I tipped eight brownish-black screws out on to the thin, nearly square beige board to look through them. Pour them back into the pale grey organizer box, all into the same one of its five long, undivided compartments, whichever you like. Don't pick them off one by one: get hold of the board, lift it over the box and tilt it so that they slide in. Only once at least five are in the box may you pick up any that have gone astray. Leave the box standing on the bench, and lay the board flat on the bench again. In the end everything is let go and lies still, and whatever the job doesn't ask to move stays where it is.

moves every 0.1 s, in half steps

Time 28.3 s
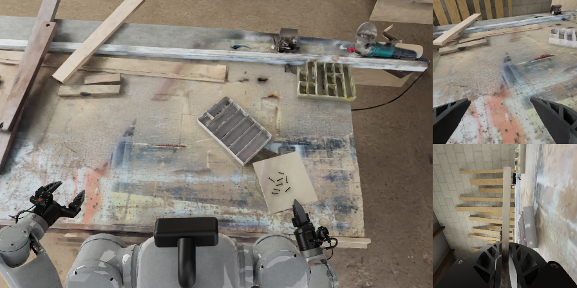C569 R570791314479498598493600500007e561737201 L382777323527557577594503465079e413753211

R452538626498450504494e602566617
R470526628496450496494e603548632
R495512624495456487494e596526637
R518500615494462481494e585506630
R534490594496472479494e567490612
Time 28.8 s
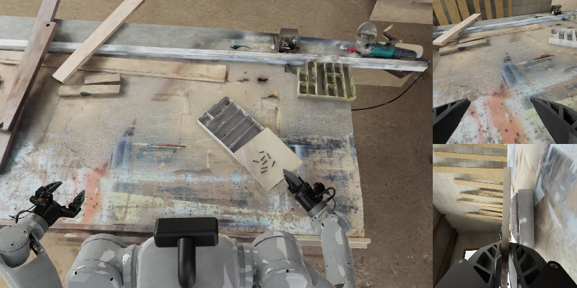C569 R565797345440506580500600492007e585746232 L382777323527557577594503465079e413753211

R540484575498482480494e549482584
R529488545497490488494e531484552
R514494520499496494494e514492522
R504500504
hold
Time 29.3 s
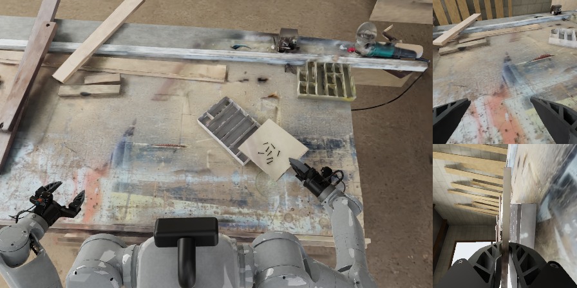C569 R569795353436512576508599492007e592743243 L382777323527557577594503465079e413753211

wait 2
R502496502491500493494
R502490504485500486494
R502482504485498486494
R502488504487498487494e530454501
R500492504489498489494e528454505
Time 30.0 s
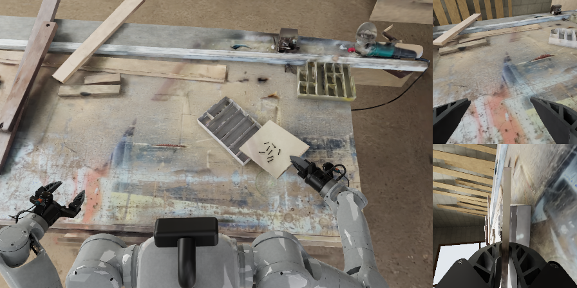C569 R570793355438527574518596480007e596737241 L382777323527557577594503465079e413753211

R494500501489498489494
R494496499491500491494
R496486504493500493494
R498484504493500493494
R498486504495500493494
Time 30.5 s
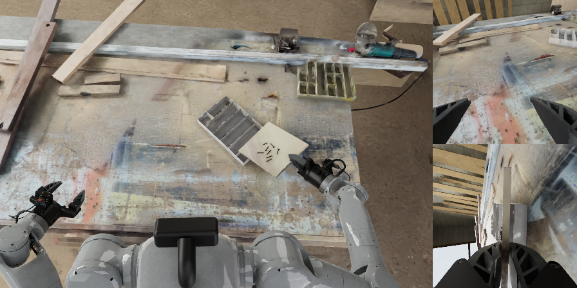C569 R569791355440537571525593473007e599730241 L382777323527557577594503465079e413753211

R498488502495500493494
R498488502494500495494e512474505
R498488504496498496494e512476505
R498492502497498494494
R498492502496500496494
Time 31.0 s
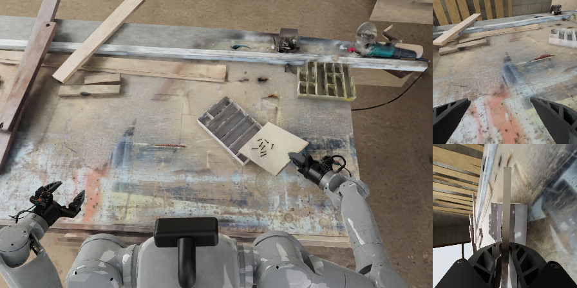C569 R568789356441542569530591470007e601726242 L382777323527557577594503465079e413753211

R498490504496500498494
R500494504
R500494502498500498494
hold
hold
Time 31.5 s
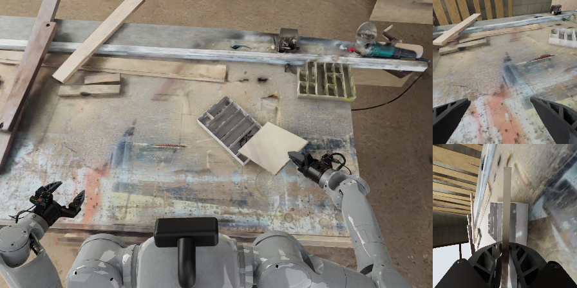C569 R567788356442545568531589468007e601725242 L382777323527557577594503465079e413753211

hold
hold
hold
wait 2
R504500498502502500494e498504496
R513500495506504503494e492512483
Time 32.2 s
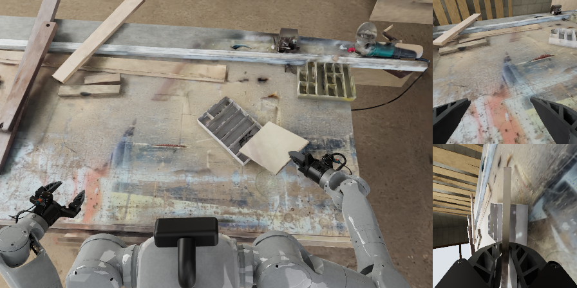C569 R568788356442545568531589468007e601725242 L382777323527557577594503465079e413753211

R524502486512508505494e481526468
R537506474515514508494e469538450
R547512457519518508494e455546435
R553518439521520508494e441550427
R555526421519522510494e428550420
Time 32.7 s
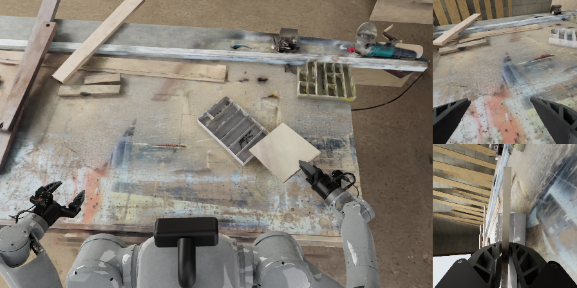C569 R578789347449528581523596481007e590735227 L382777323527557577594503465079e413753211

R553532403517524510494e416546419
R545540384515526508494e404540417
R534546367511528507494e392532420
R519548357507526509494e385524427
R504546352505526511494e384516437
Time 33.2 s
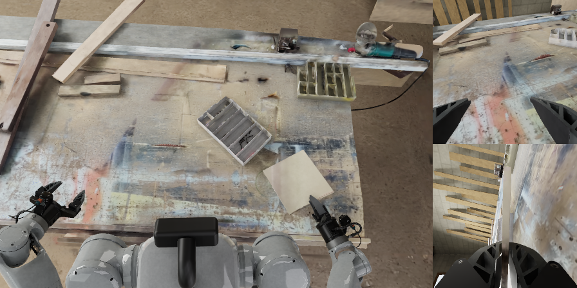C569 R586799316466515593514598489007e566744209 L382777323527557577594503465079e413753211

R489542356501524510494e387506448
R478540365499522510494e394500459
R473530380499520510494e407496470
R468524400497516510494e420494477
R474516427497512508494e441492486
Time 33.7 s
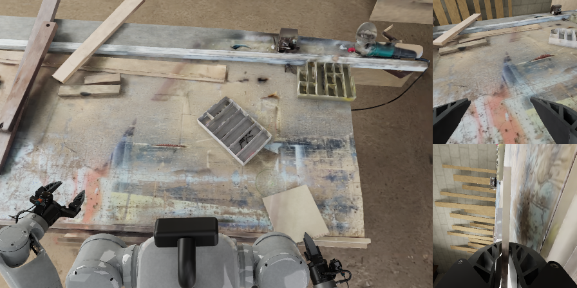C569 R580807286479514597505599487007e543744200 L382777323527557577594503465079e413753211

R483508456497508506494e465496492
R492504481e484498496
R496500496
hold
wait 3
R498508500504508500494
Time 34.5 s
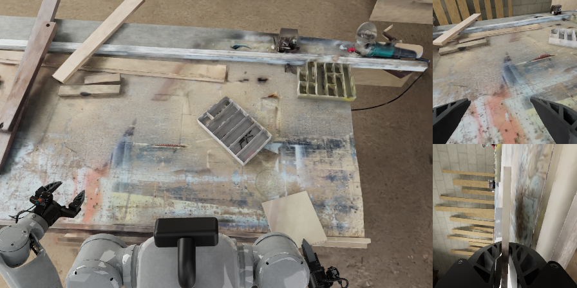C569 R578807282482514597503599486007e539743199 L382777323527557577594503465079e413753211

R500516500508518501494
R498514500506514503494
R498512502508512503494
R500512502508514501494e493510507
R498514502506514501494e491506505
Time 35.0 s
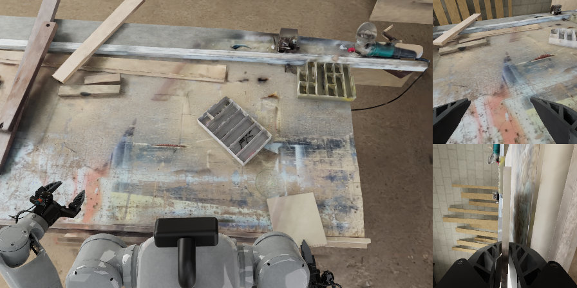C569 R579810282495508600501600492007e535746201 L382777323527557577594503465079e413753211

R496514502506512501494
R498514502506514503494
R498514502506514503494
R498510502504508500494
R500508502506508501494
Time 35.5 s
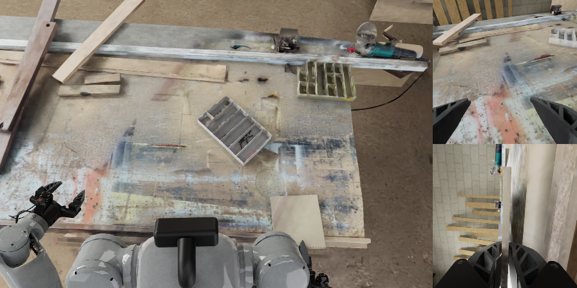C569 R579813282505504600500600496007e531748204 L382777323527557577594503465079e413753211

R500508502506508501494
R498510502504510502494
R498508502504510502494
R498508502504508500494
R500508502
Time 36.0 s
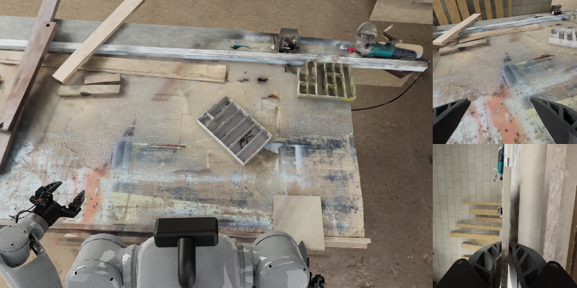C569 R578815282512501599500600499007e529750205 L382777323527557577594503465079e413753211

R500508502
R500508502e514500499
R500510502e516500500
R498512500
R498510500
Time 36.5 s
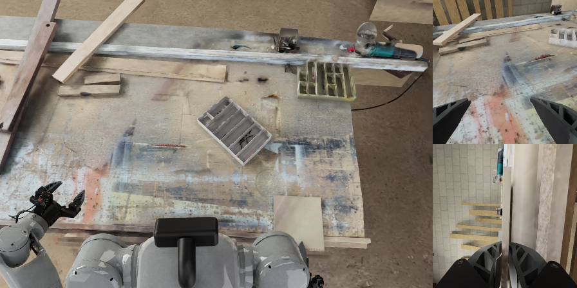C569 R579817282513500599500600500007e531751206 L382777323527557577594503465079e413753211

R498506504
R498504504
hold
hold
hold
R498500502500500500516
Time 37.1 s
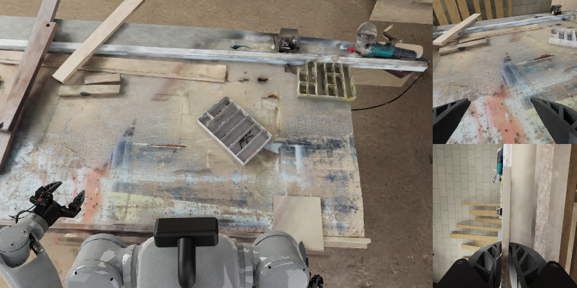C569 R579818282513500599500600500008e531752206 L382777323527557577594503465079e413753211

R500500502500500500516
R500500500500500500512
hold
hold
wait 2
R499502490
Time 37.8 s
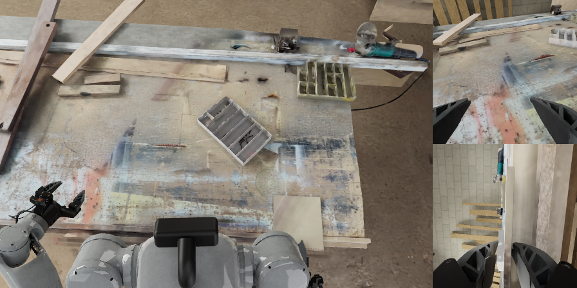C569 R579818282513500599500600500021e532751206 L382777323527557577594503465079e413753211

R498502480
R497502472
R497502470
R497502472
R494494479
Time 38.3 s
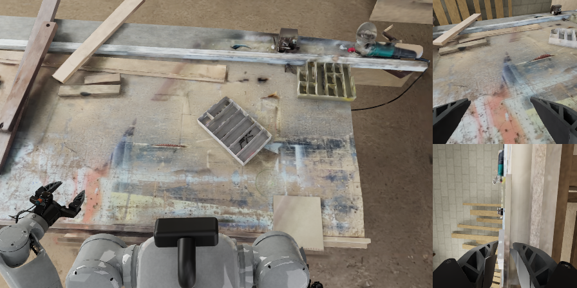C569 R578818276513499599500600501021e532750205 L382777323527557577594503465079e413753211

R494488483
R493484491
R492482497e498482484
R497488512e501488490
R498498522
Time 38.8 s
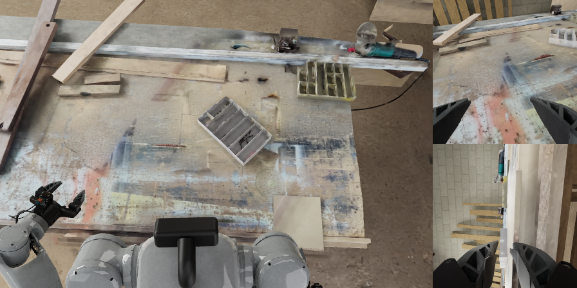C569 R577815276513500599500600500021e531747203 L382777323527557577594503465079e413753211

R501498530
R503496532
R503496530
R501498530
R499492512
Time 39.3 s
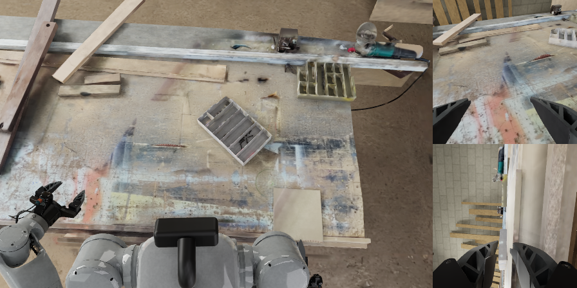C569 R577815282512500599500600500021e530749204 L382777323527557577594503465079e413753211

R499484494
R503454472492490501529
R508426463484480502529
R516408461478474498540
R519408470476472495531
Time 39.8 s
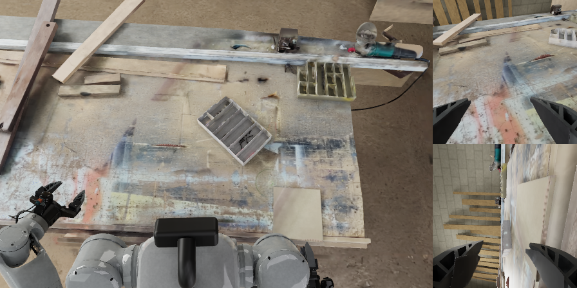C569 R578800277498511599499599489067e531736195 L382777323527557577594503465079e413753211

R514442481486482497518
R507480491494494497505
hold
hold
hold
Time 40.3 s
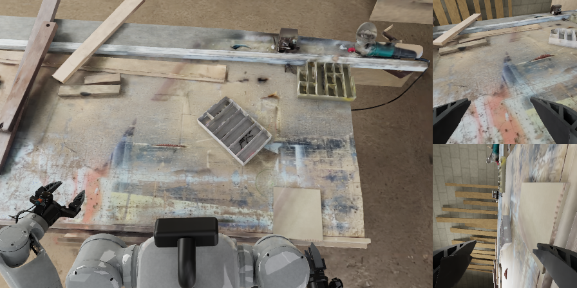C569 R579795276493515599501599485078e533730192 L382777323527557577594503465079e413753211

hold
hold
hold
hold
hold
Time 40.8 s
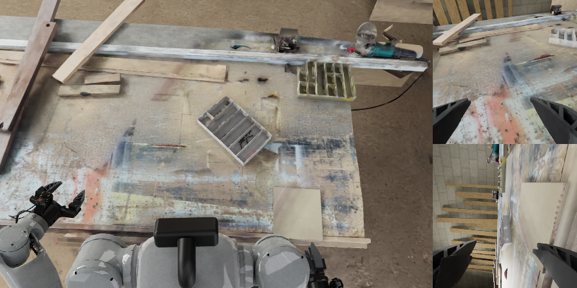C569 R579795276493516599501599484078e533730192 L382777323527557577594503465079e413753211

hold
hold
hold
hold
hold
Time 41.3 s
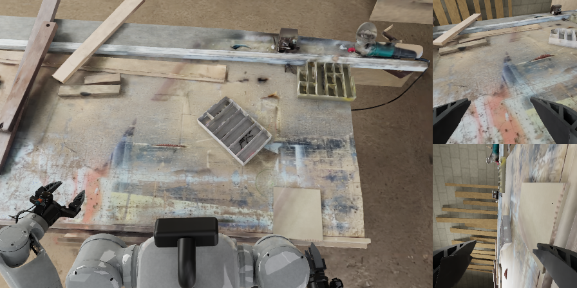C569 R579795276493516599501599484078e533730192 L382777323527557577594503465079e413753211

done
